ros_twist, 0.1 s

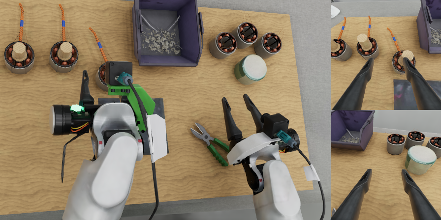R 297 -166 74, 96 12 -27, 13 -99 2, 41. L 336 84 108, 83 0 -56, -1 -100 -2, 41. Camera 161 202 712, 18 -33 -93, -10 -94 32

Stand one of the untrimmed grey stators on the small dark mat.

right_twist: {linear: {x: 0.000, y: 0.000, z: 0.000}, angular: {x: 0.00, y: 0.00, z: 0.00}}
right_gripper: {position: 0.041}
left_twist: {linear: {x: -0.010, y: -0.074, z: 0.041}, angular: {x: -0.07, y: 0.20, z: -0.02}}
left_gripper: {position: 0.041}
